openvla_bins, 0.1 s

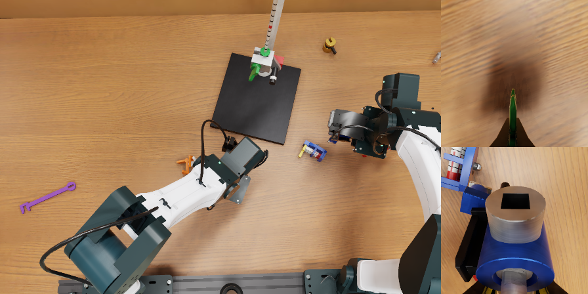R 323 -28 872, -1 3 100, 23 -97 3, 28. L 16 90 921, 8 13 99, 93 36 -12, 4. Camera 928, 0 -32 -95

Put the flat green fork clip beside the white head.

128 128 128 128 128 128 0 128 128 128 128 128 128 0
